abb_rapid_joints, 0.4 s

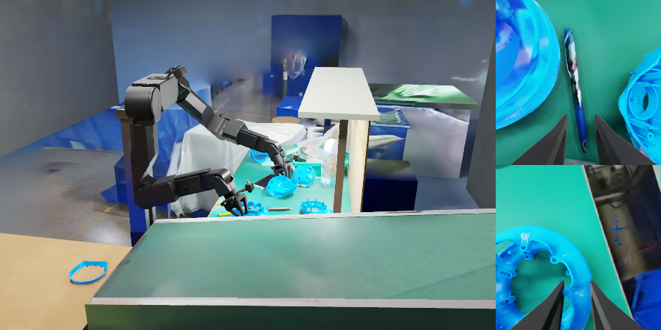R joints 0 2 -3 -106 2 -17 73, 391 -271 62, 53 -18 -83, -33 -94 -2, 27. L joints 38 -30 -50 68 55 5 -51, 548 202 24, 41 -27 -87, -34 -93 13, 29. Camera 562 -1766 818, -10 93 -34, 99 10 0
T_ROB_R: MoveAbsJ [-0.1,2.0,-2.5,-106.4,2.3,-16.9,72.7], vmax, fine, tool0;
T_ROB_R: g_MoveTo 27.2;
T_ROB_L: MoveAbsJ [38.1,-29.6,-50.0,67.6,55.3,4.8,-51.1], vmax, fine, tool0;
T_ROB_L: g_MoveTo 28.7;

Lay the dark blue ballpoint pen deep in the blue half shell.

T_ROB_R: MoveAbsJ [0.3,1.6,-2.5,-104.3,2.0,-17.3,70.8], vmax, fine, tool0;
T_ROB_R: g_MoveTo 0.0;
T_ROB_L: MoveAbsJ [38.0,-29.5,-50.0,67.0,55.3,4.6,-51.0], vmax, fine, tool0;
T_ROB_L: g_MoveTo 29.7;
